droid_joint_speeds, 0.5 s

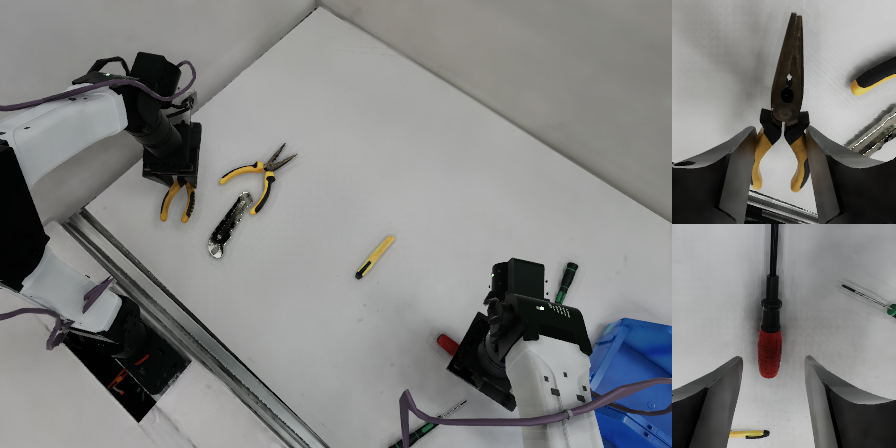R joints 26 115 87 -67 9 111, 331 -140 45, -1 -18 -98, -100 -8 2, 51. L joints 27 96 63 -47 -3 -11, 261 442 46, 13 12 -98, 63 -78 -1, 42. Camera 155 -24 759, 28 24 -93, 63 -77 -1

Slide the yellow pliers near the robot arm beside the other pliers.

[0.00, 0.00, 0.00, 0.00, 0.00, 0.00, 0.43, 0.00, 0.01, -0.01, 0.01, 0.00, 0.00, 1.00]
